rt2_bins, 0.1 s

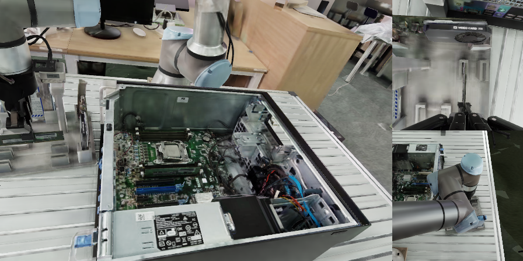R 315 -382 74, 0 0 -100, 99 12 0, 1. Camera 763 -214 491, -70 34 -63, 25 94 23

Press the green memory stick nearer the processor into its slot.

0 128 128 128 128 128 128 255
